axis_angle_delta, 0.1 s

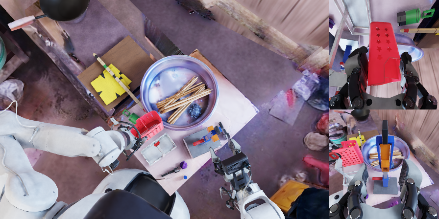R 397 -113 324, 56 79 -26, 82 -58 0, 62. L 297 160 176, 39 -13 -91, 30 95 -1, 58. Camera 236 -1 1176, 19 12 -97, 51 -86 0

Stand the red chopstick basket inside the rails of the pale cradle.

right position: 0.0 0.0 0.0; rotation: -0.36 0.84 -0.40 0.1; gripper: 6.3
left position: -1.7 -1.0 -1.5; rotation: 0.07 -0.20 -0.98 0.8; gripper: 1.7
